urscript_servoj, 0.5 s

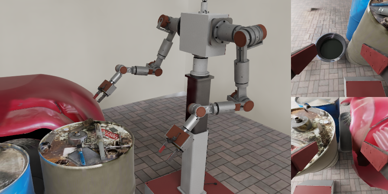R joints 110 -77 -87 -79 18 51 -8, 624 -410 153, 76 2 -66, 2 -100 -1, 84. L joints -80 -90 104 -101 15 46 -19, 542 405 90, 72 -2 -69, 0 -100 2, 84. Torso joints 392. Base. Camera 1264 1482 887, -46 -82 -34, -87 49 0
servoj([1.9269, -1.3476, -1.5218, -1.3717, 0.3076, 0.8926, -0.1338]) # right
rq_move(0) # right
servoj([-1.3955, -1.5752, 1.8097, -1.7584, 0.2586, 0.8009, -0.3264]) # left
rq_move(0) # left
set_torso([0.392])
set_base([0.000, 0.000, 0.0000])

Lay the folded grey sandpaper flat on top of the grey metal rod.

set_base([0.024, 0.001, 0.0224])
